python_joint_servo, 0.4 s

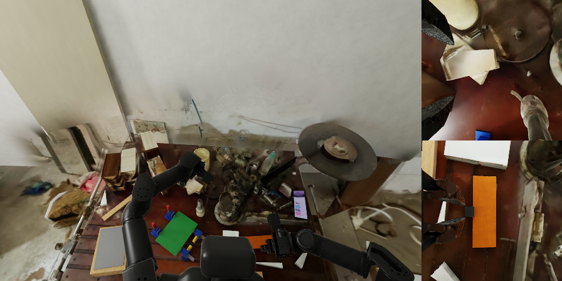R joints -95 -84 114 -144 -137 29 -65, 261 -236 70, 20 3 -98, 13 -99 0, 25. L joints -96 27 -108 -70 -4 12 -77, 601 201 101, 12 20 -97, -84 54 0, 94. Camera -92 34 1226, 68 4 -74, 7 -100 1
right.servo_j([-1.651, -1.462, 1.991, -2.512, -2.394, 0.511, -1.133])
right.gripper.move(0.025)
left.servo_j([-1.671, 0.479, -1.876, -1.216, -0.078, 0.202, -1.346])
left.gripper.move(0.094)

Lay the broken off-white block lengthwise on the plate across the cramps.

left.servo_j([-1.618, 0.387, -1.883, -1.045, -0.079, 0.201, -1.322])
left.gripper.move(0.095)
